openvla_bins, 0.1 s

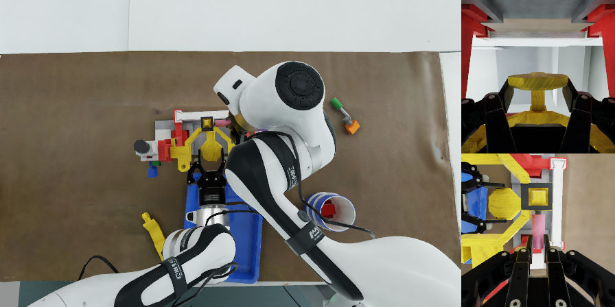R 0 -82 658, -27 3 96, -5 -100 2, 17. L -58 -6 740, -5 -94 34, -100 5 0, 64. Camera 858, 0 -12 -99

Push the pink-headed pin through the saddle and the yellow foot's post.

126 128 128 128 128 127 0 128 128 128 128 128 128 69
